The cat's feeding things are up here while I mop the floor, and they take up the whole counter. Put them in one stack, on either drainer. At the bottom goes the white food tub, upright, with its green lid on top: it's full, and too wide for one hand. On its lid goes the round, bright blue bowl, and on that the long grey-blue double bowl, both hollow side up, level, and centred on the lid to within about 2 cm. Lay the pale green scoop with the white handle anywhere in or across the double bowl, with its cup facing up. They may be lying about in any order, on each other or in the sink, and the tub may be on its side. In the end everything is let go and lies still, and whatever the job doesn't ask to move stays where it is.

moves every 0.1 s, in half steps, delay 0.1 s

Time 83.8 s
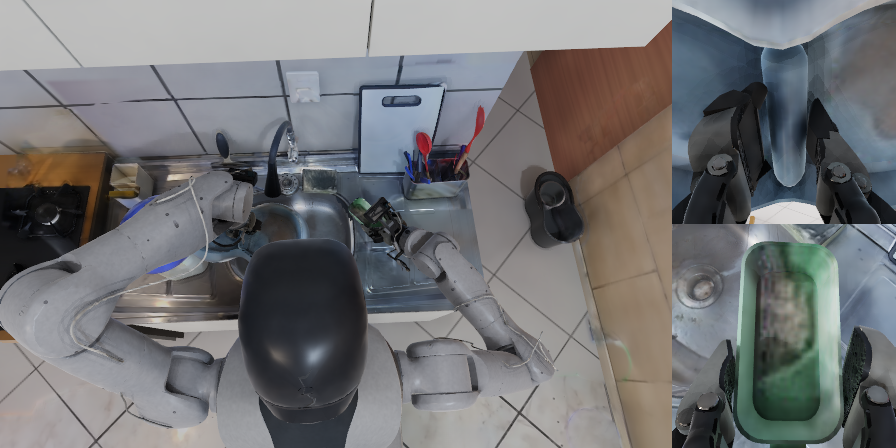C572 R519771345439556555567499574065e604743246 L439734323495600508599506487022e401634261

R456462504501486502490 L456476515
R457464506503488501490 L452482514501500497490
R449462503500486500490 L439482511501504497490
R436452504501482502490 L426480515
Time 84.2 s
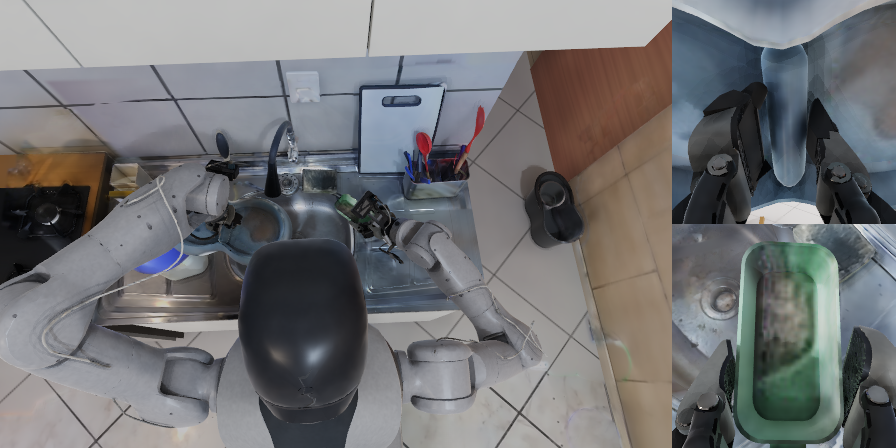C572 R509764345434557549559499581065e600746254 L429730326496600508599506484022e394636257

R457462506501488502490 L450484511
R456464504501490502490 L448490510504500498490
R448462501500488500490 L436492508
R437452501500486500490 L425494508e452526479
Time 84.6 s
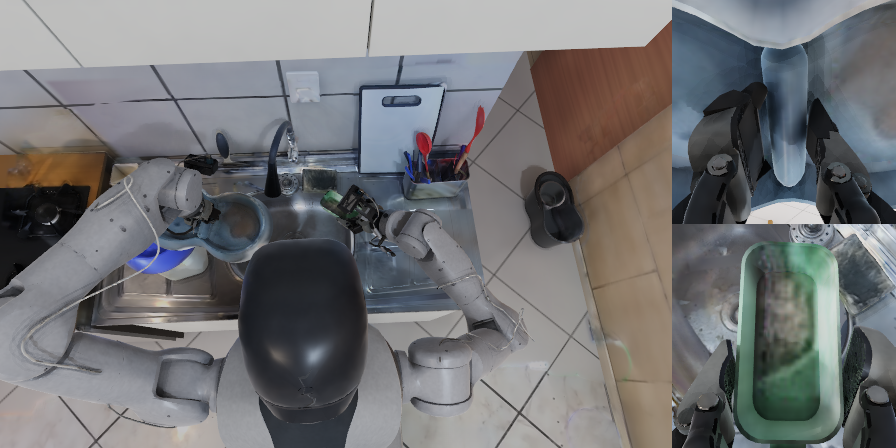C572 R500757345430557542551499586065e594748263 L417727328496599510598505482022e388638253

R456464504500490500490 L449494507501500497490e462522488
R455464502501490502490 L450500504
R447464499500488500490 L436502504
R436454497500488500490 L424506505501498497490
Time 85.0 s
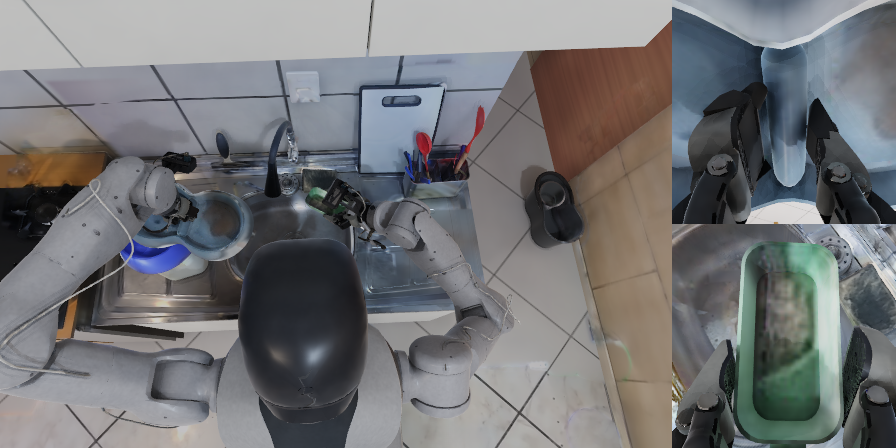C572 R490750345427558537544499590065e588749273 L405726328497599510598504481022e381642250

R454466500500492500490 L447504503
R452466499500490500490 L447508499500498496490
R446466497500490500490 L438512498
R437458497500490500490 L428516499503498497490
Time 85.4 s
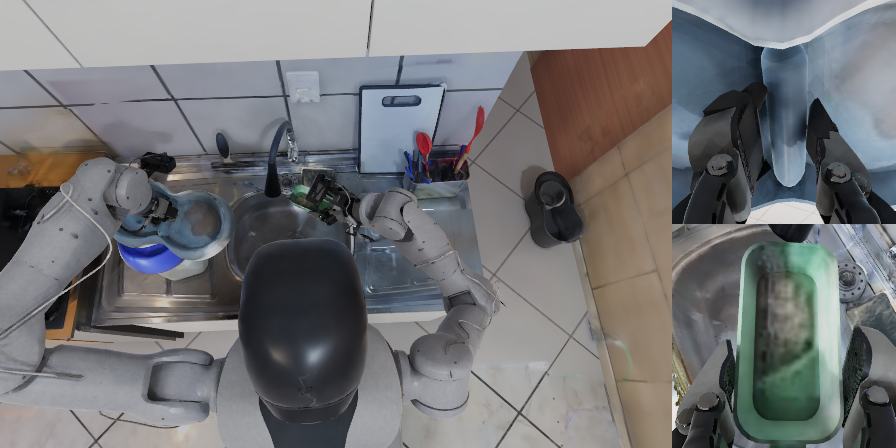C572 R480743345425558531538499592065e580748282 L393728329499599511598503481022e376645247

R453470496500492500490e479472542 L449510498
R459474496500492500490e489468535 L464516498
R469480498501494497490 L474522500501500497490
R469480498 L478526499
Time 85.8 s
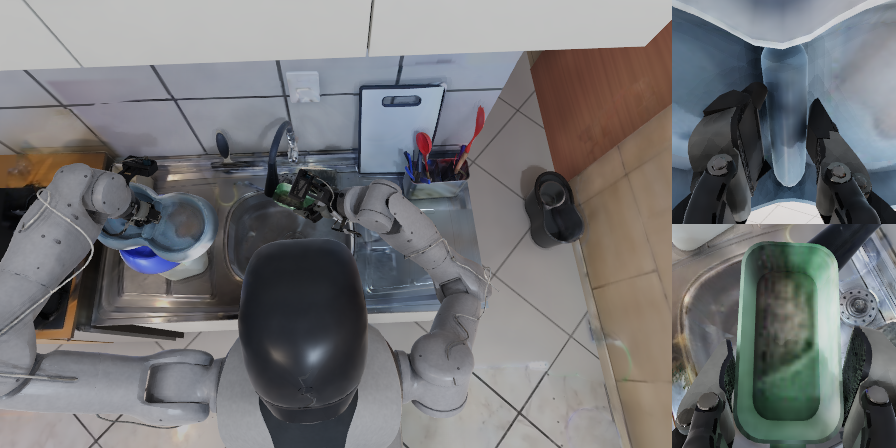C572 R471738344424559527533499594065e575744290 L384731328501599512598502481022e372649244

R472484497500496500490 L482522499
R477488497e497476519 L487518499
R482490499e505474517 L489514500
R489492500502498499490 L489512500
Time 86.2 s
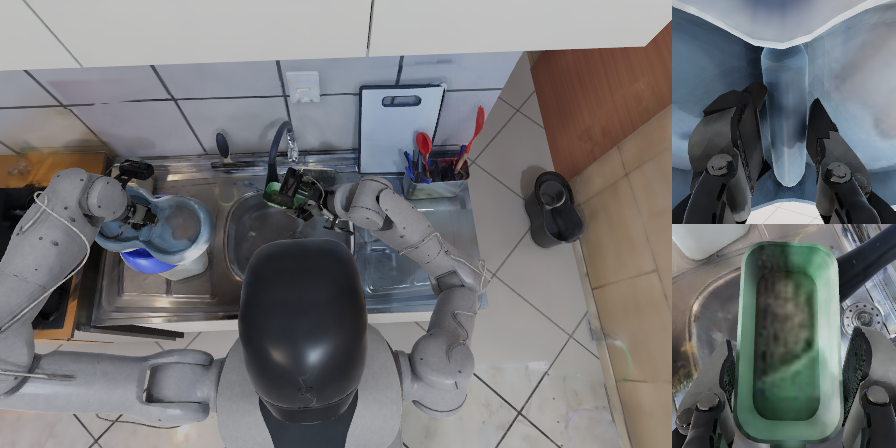C572 R466735343423559525531499595065e572741294 L381734328501599512598501481022e371651244

R491494500 L489512500
R488494498 L491512500
R487494499500498500490e499480513 L492510501499498498490
R489494500e504478514 L492510501
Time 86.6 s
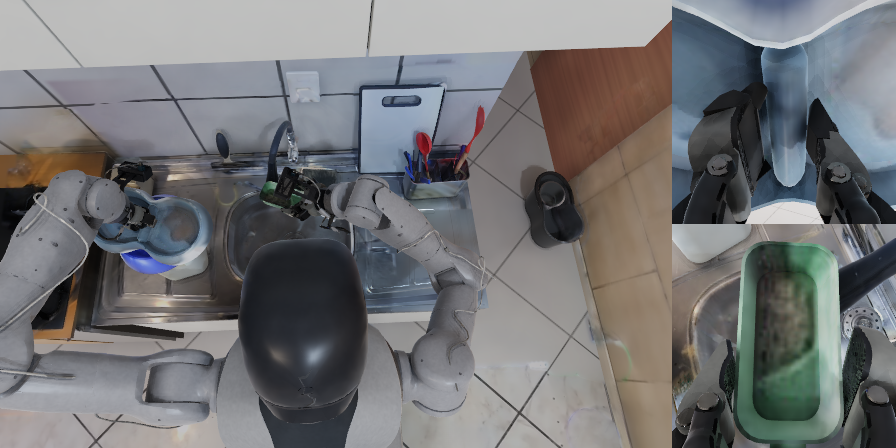C572 R464733343423559525530499595065e572738296 L379736328501599512598501481022e370652244

R496496502 L494506501
L498504501
hold
hold
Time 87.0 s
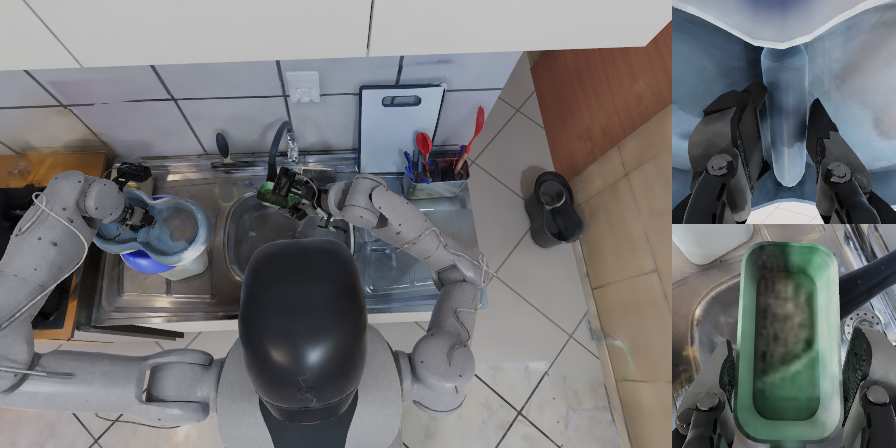C572 R463733343423559525529498596065e571736297 L378737328502599511598500481022e370652244

L498504501
L498506501
R473490494501496502490 L498504501500500500525
R446480486501494502490 L499504498500500500525
R448480485502494504490 L499502498500500500521
R446480482502494504490 L500502500500500500505
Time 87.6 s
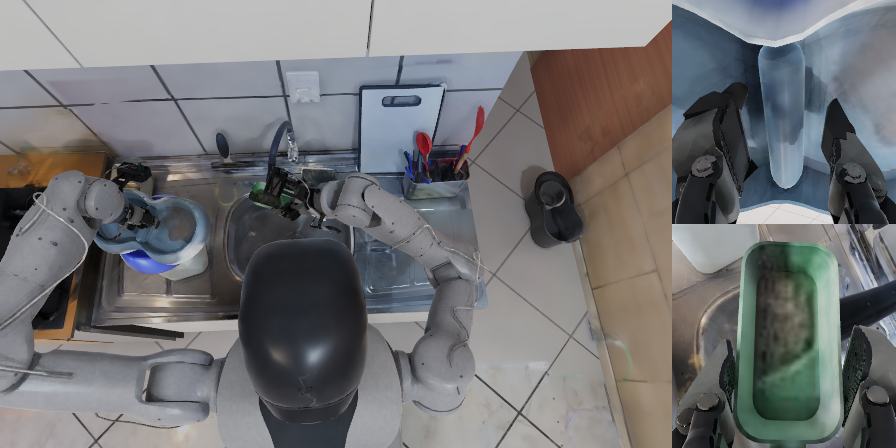C572 R457731342422558523527499596065e568735299 L378738328502599512598500481043e369652244

R438482483502496504490e461484521
R427476477502494504490e453480522
R452484486
R450484485503496503490 L499484498
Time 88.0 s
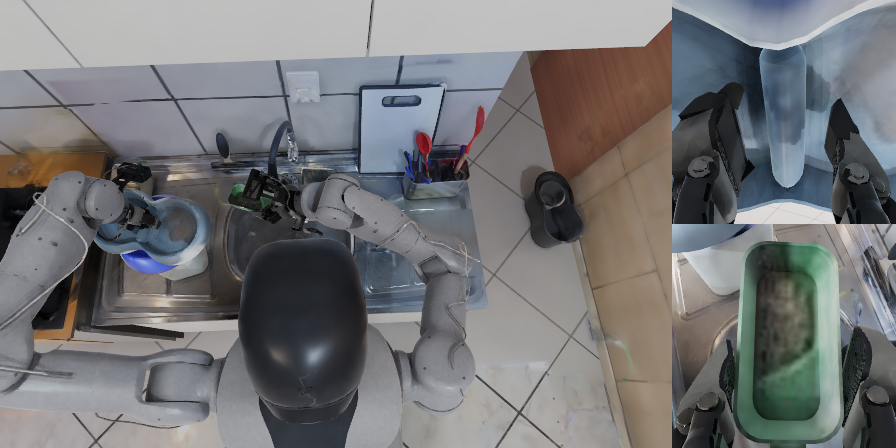C572 R446727338420556521525499597065e560733303 L378738328502599512598500481045e369652244

R438486483 L498466496
R426484475502496504490 L498456496
R449486483 L499468498
R449490483 L485466491508500499540
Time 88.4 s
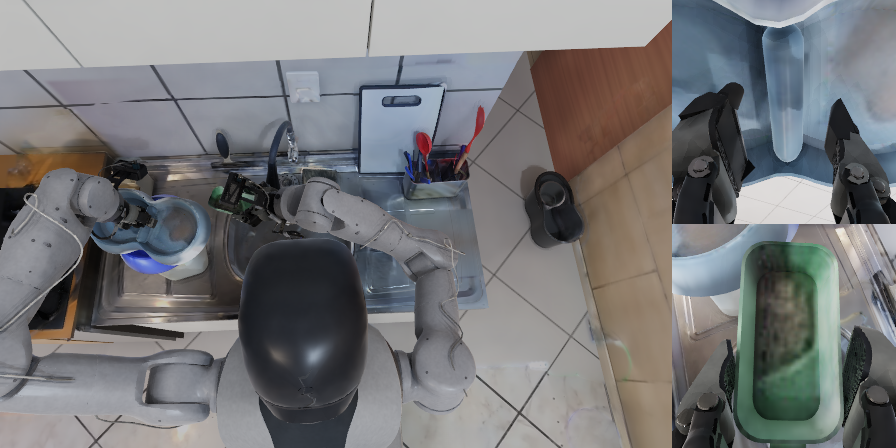C572 R435724336419554521523498597065e551731305 L378733327502599511598500481045e370651242

R438490483502498499490 L472456481514502496540
R425488473502494499490 L466450478516500497540
R448490481 L478466485510500498540e501496458
R450494480503496497490 L471470482510500498532e505496456
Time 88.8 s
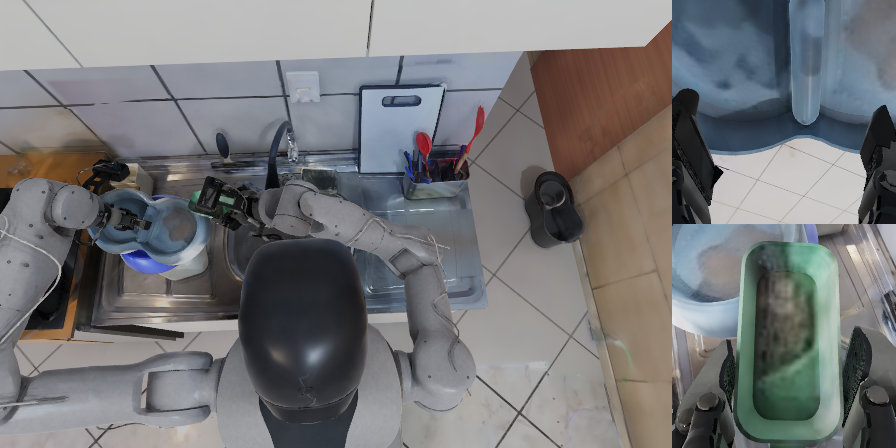C572 R423723332418554519522497598065e541728306 L373725324504598519598500481096e368653232

R439494481502496495490 L453466477514498498518
R426492471504494494490 L445458474519496498505
R450494480502496495490 L466472482512498497500
R449500478501494493490 L466472482506498498500
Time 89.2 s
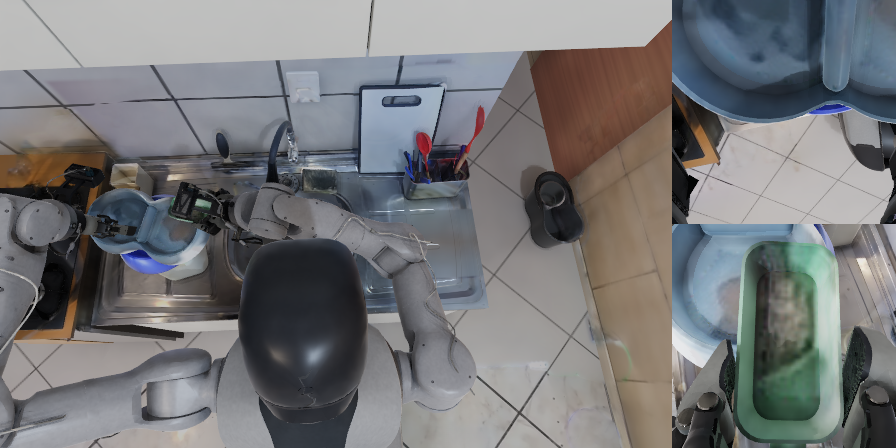C572 R412722329420557518519495598065e531723306 L365718320504596528598501481120e368654223

R440506478502494488490 L456466478504498498500e516486478
R434508470503490488490 L450458476e521480478
R452504475504492489490 L462470482502498499500
R471518484501496493490 L472480486
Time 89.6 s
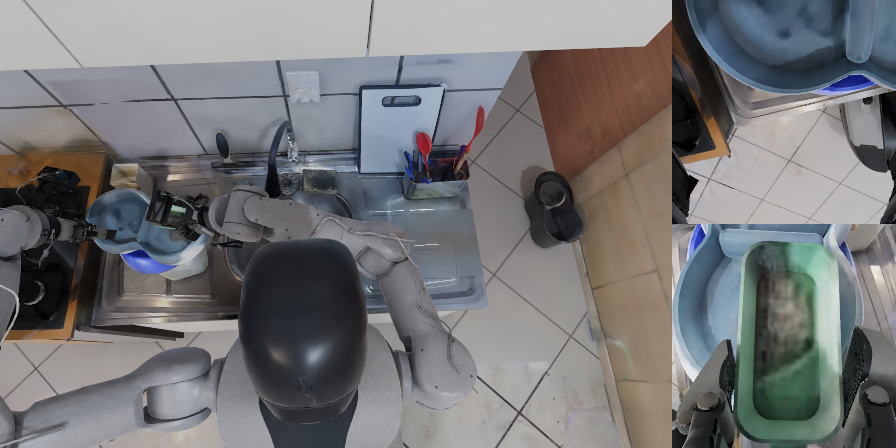C572 R402723325423562516515493599065e522718305 L357712316505595531598500482120e370652219

R482528488 L477484488e514484496
R486532493501496497490e498494501 L481484491e519480498
R491530493e501490502 L481488491
R496522500503498497490 L486492493
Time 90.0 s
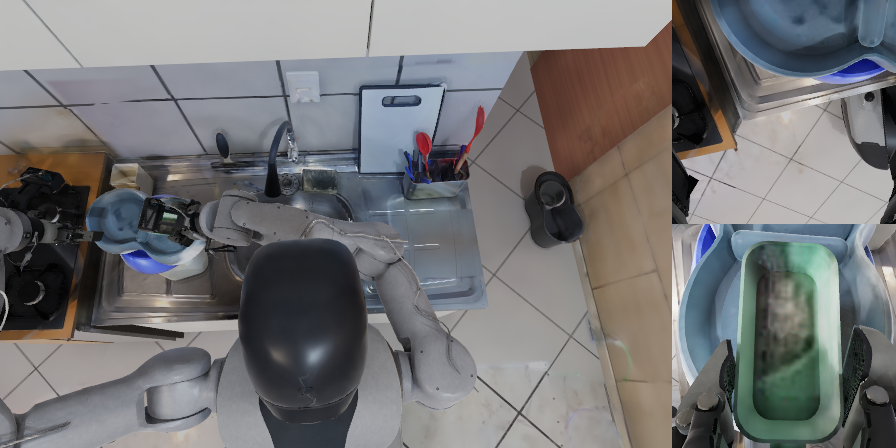C572 R398728323424564514512492599065e518717304 L353708314506595531598500481120e372650218

R496518500 L489494494
R495514498 L491494495e515484500
R494514496501498497490 L491494495e518480501
R494514496 L489496494
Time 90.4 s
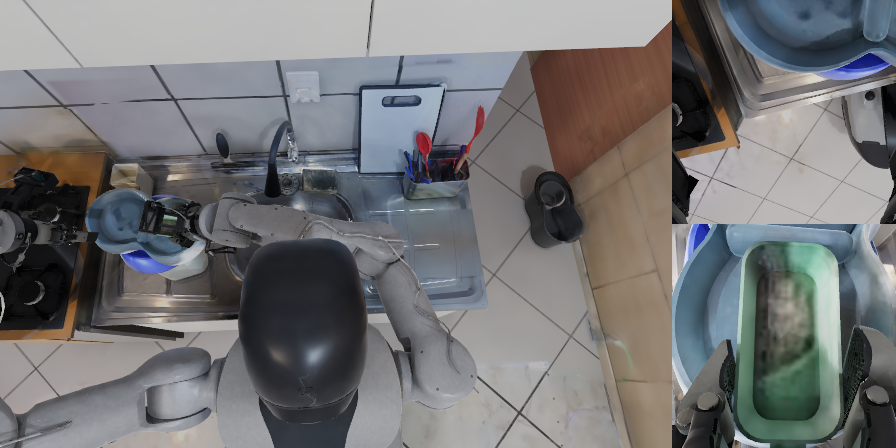C572 R397731323425564515512491599065e518716304 L351707313506595531598500481120e373649218

R494514496 L491496495
R496512495e502488504 L494496496502500499500
R498510496e504486505 L496498495e511490500
R502504504 L497498499e510488502
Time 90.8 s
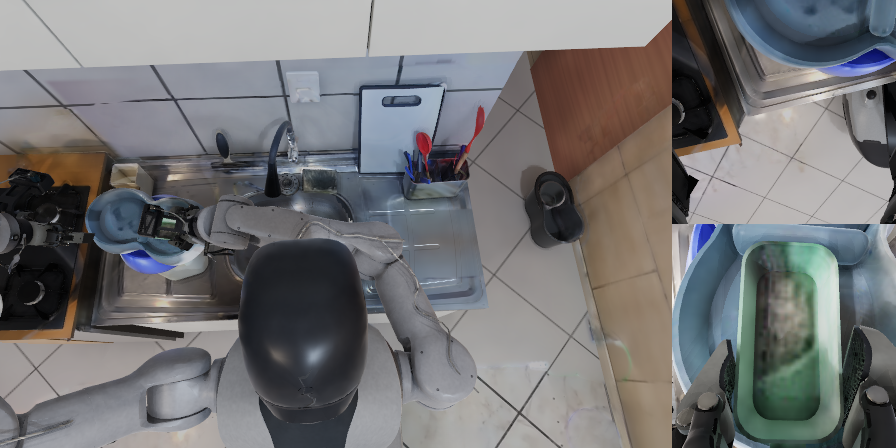C572 R396733322425565514511491599065e518716304 L350706312506595532598500481120e375647218

hold
hold
hold
hold
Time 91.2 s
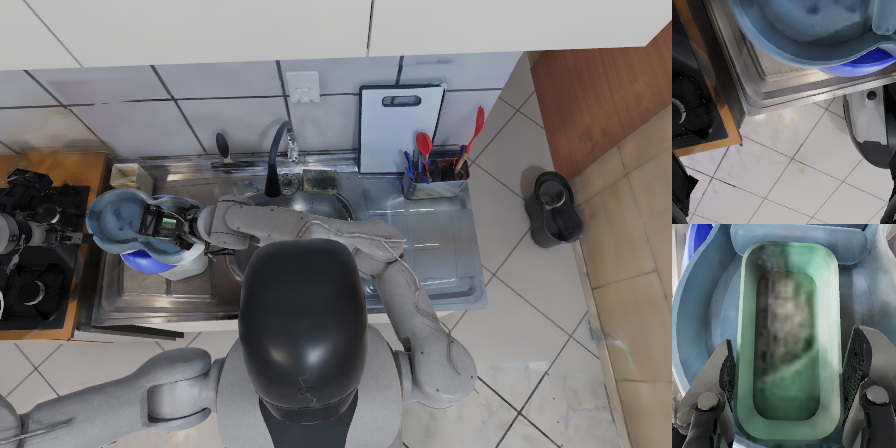C572 R396733322425565514511491599065e518715305 L350706312506595532598500482120e376646219

R500500500499500498514
R500500500499500498511
R502500499500500500510
R501500497
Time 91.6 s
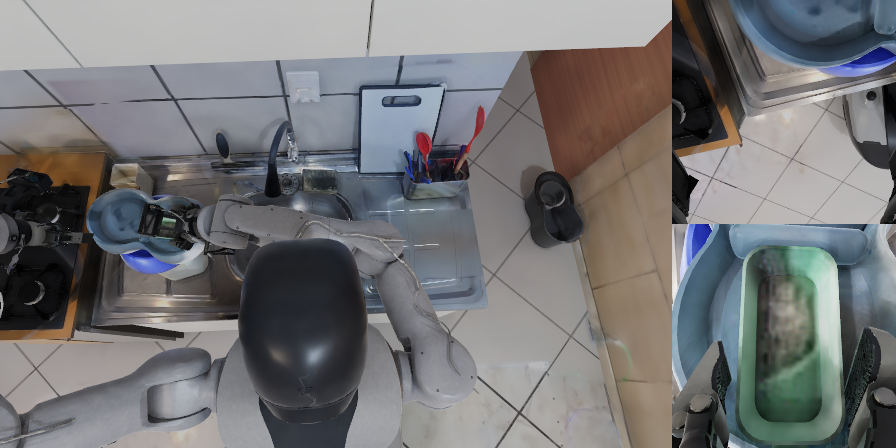C572 R396733322426565514511491599075e518714305 L350706312506595532598500482120e376646219

hold
hold
hold
R513480501
R526460500
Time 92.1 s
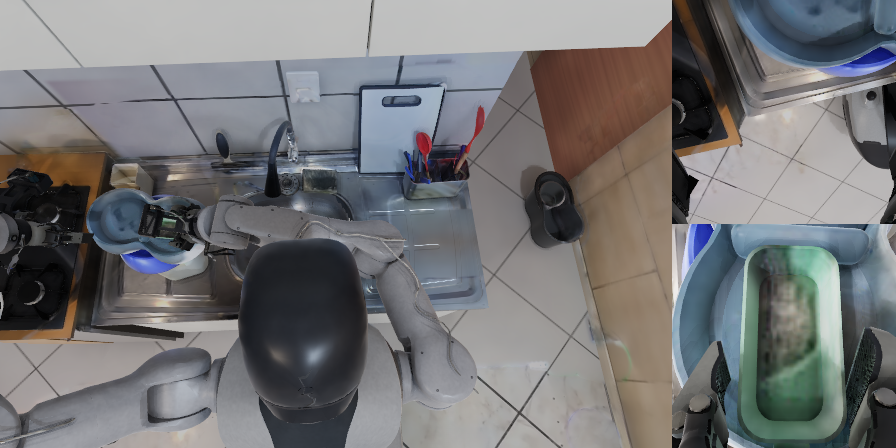C572 R396733322426566514511491599075e519714305 L350706312506595532598500482120e376646219

R546436500
R558424499
R572422501501500502540
R580426504502500504540
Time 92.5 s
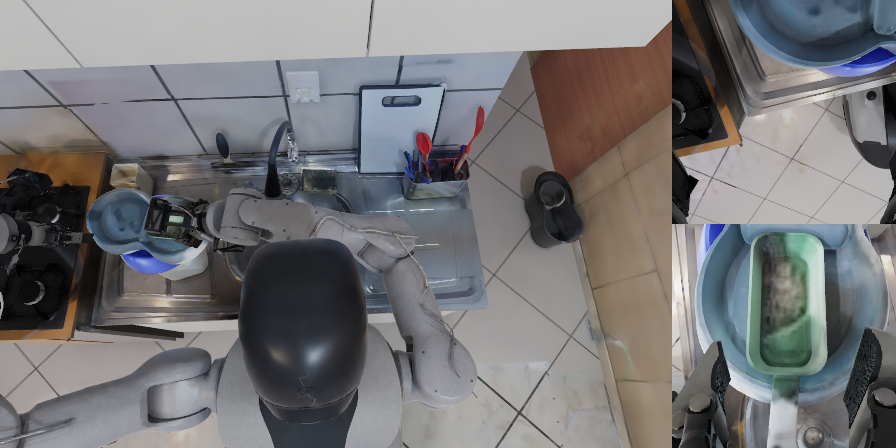C572 R406722321426566513511492599081e525711308 L350706312506595532598500482120e376646219

R585430505503500501533
R585430505503500501513
R584428503e569458514
R585428505e572450510
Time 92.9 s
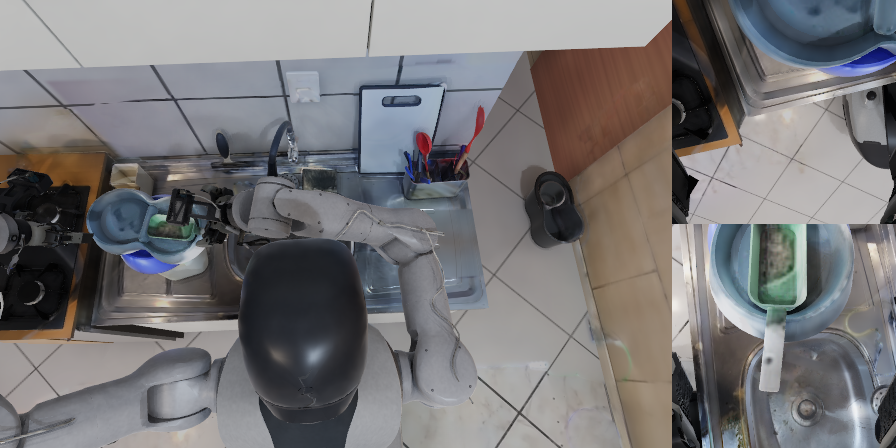C572 R422709321426566513510492599119e537708311 L350706312506595532598500482120e376646219

R576436509
R566444506
R536468502e532470499
R512486502e517476499
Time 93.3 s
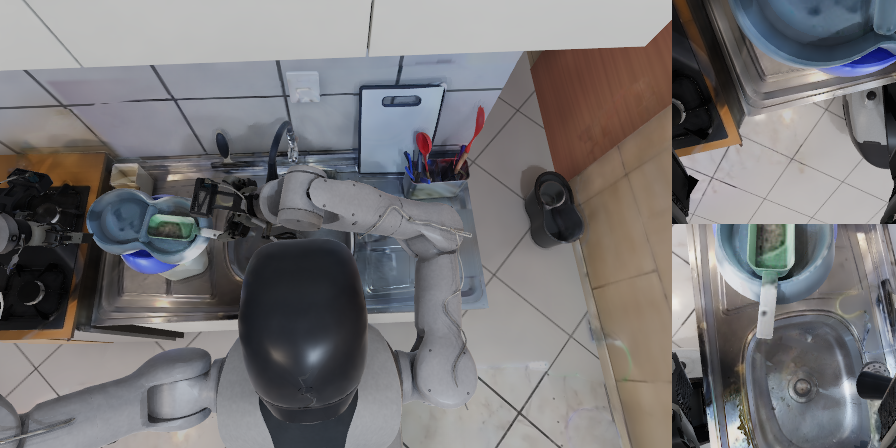C572 R436698321425565513510492599119e547702312 L350706312506595532598500482120e376646219

hold
hold
hold
hold
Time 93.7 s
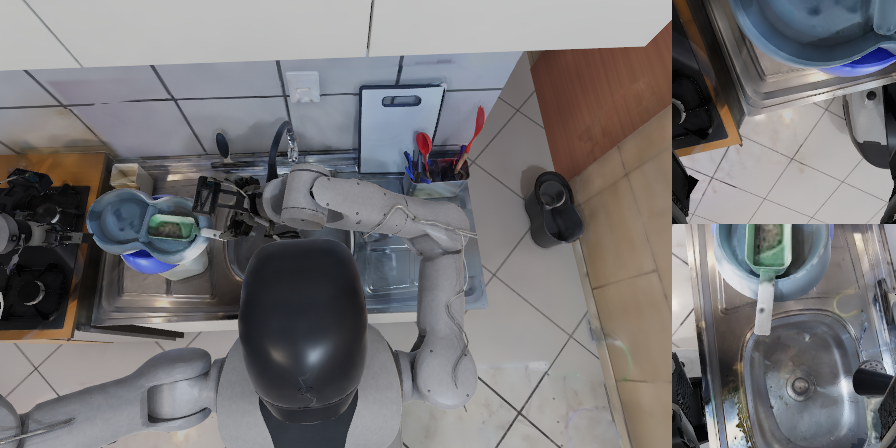C572 R436697322425565514511491599119e549700312 L350706312506595532598500482120e376646219

hold
hold
hold
hold
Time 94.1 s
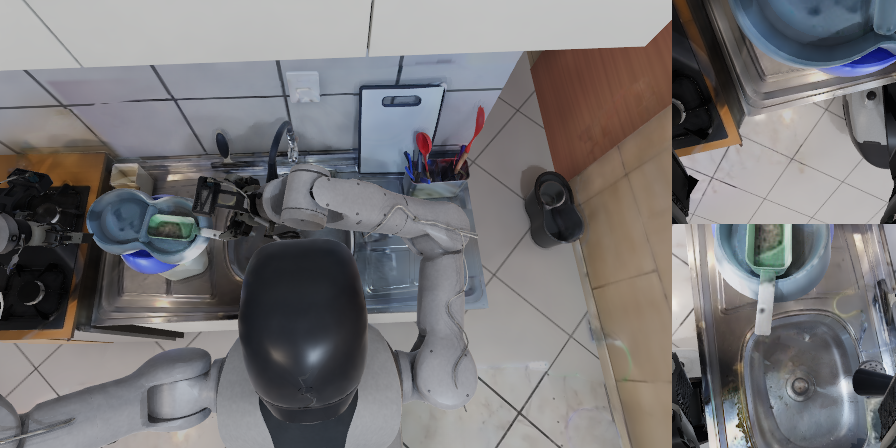C572 R436697322425565514511491599119e549699312 L350706312506595532598500482120e376646219

hold
hold
hold
hold
